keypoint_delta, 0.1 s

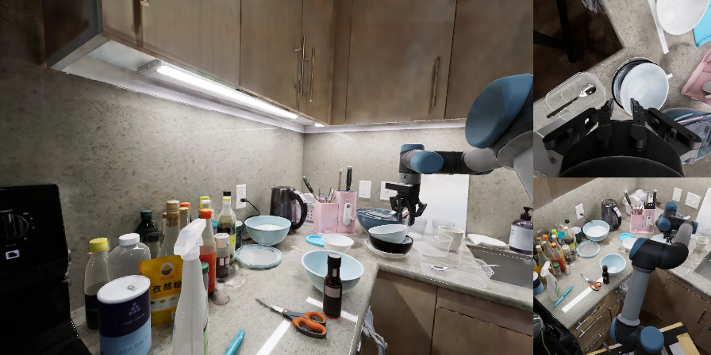R 570 239 848, 6 100 8, -47 -5 88, 35. Camera 405, 0 10 100, 100 -3 0

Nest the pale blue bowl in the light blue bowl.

R494510490504501507500497514
